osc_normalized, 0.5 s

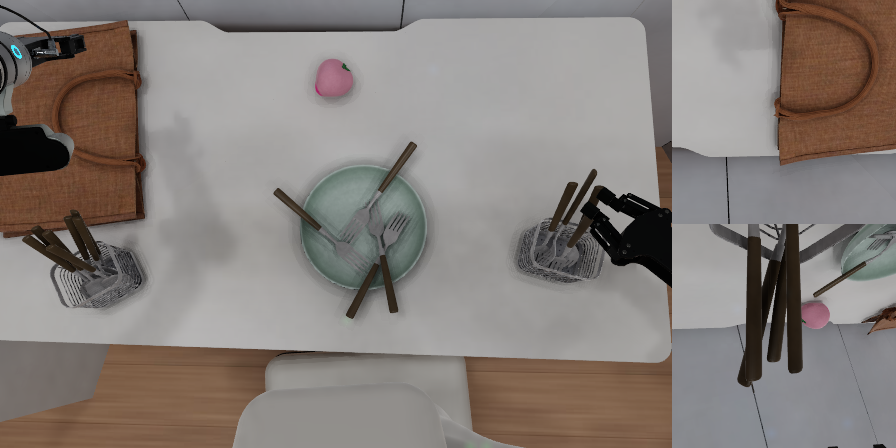R 294 -287 256, 72 65 -24, -60 76 23, 26. L 506 389 303, 58 20 -79, -11 98 17, 61. Camera 158 -9 889, 18 6 -98, -1 -100 -6

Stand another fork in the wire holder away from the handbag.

[0.004, 0.009, 0.012, -0.003, -0.001, 0.008, 0.10, 0.000, 0.000, 0.000, 0.000, 0.000, 0.000, -1.00]
